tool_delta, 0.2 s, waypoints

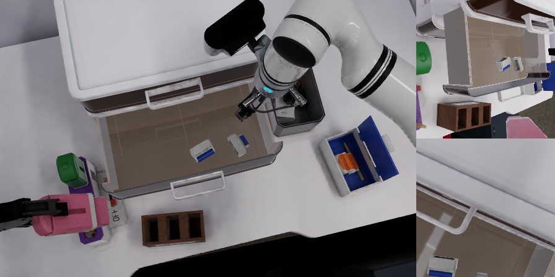R 87 746 280, -6 99 12, 76 -4 65, 54. L -225 643 74, 70 70 14, 69 -71 14, 33. Camera 978, 0 96 28, 100 0 0

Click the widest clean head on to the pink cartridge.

R516408504495497514500 L500500500500500500468
